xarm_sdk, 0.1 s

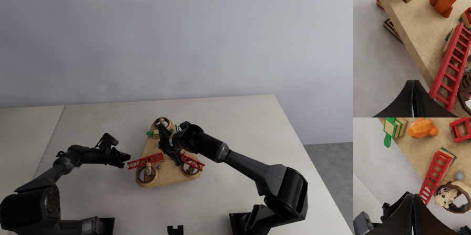R 257 27 261, 39 46 -80, -70 -42 -58, 0. L 274 193 144, 29 -66 -70, -66 -66 35, 0. Camera -96 -35 887, 62 0 -79, -3 -100 -3
right.set_servo_cartesian([256.9, 27.3, 260.5, -144.0, 9.2, -52.6])
right.set_gripper_position(0)
left.set_servo_cartesian([273.7, 192.5, 143.6, 153.3, -38.8, -27.6])
left.set_gripper_position(0)

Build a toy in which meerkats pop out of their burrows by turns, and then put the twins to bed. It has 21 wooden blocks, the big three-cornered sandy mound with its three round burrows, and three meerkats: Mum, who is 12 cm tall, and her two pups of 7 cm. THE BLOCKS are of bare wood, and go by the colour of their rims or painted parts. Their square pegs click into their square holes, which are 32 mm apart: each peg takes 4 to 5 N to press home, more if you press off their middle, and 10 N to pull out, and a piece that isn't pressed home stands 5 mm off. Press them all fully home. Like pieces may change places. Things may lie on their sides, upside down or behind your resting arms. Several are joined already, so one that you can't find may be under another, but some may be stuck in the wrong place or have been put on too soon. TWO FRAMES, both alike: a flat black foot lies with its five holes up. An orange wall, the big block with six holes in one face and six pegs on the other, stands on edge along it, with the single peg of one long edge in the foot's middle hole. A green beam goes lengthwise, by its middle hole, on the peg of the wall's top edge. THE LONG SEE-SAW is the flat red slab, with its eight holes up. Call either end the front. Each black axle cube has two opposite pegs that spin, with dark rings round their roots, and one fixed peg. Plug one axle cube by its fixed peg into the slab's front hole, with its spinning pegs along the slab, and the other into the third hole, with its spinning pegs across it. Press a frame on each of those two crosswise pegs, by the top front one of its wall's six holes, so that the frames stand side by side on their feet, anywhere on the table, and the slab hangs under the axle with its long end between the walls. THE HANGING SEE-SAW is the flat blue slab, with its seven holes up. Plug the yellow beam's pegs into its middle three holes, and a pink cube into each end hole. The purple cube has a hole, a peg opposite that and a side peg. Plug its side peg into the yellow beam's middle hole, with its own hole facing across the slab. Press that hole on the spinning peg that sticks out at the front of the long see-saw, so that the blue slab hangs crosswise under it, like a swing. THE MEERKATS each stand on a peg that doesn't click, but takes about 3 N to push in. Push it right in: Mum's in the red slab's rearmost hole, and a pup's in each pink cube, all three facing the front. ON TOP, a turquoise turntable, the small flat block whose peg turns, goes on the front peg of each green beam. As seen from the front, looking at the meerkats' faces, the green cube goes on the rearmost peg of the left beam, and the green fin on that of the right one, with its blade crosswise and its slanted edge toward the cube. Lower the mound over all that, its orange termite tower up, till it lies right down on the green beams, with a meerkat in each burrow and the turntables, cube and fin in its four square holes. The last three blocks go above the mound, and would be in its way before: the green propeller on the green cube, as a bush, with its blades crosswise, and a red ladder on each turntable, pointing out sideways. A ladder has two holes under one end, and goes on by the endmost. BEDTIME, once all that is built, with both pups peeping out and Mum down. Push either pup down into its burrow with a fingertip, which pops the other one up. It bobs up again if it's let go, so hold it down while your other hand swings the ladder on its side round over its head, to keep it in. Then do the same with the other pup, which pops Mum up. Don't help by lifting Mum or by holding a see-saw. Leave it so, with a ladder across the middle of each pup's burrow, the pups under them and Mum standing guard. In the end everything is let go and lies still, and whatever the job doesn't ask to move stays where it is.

right.set_servo_cartesian([236.5, 52.5, 243.7, -147.6, 8.1, -47.3])
left.set_servo_cartesian([273.6, 193.0, 142.4, 153.1, -38.6, -27.2])
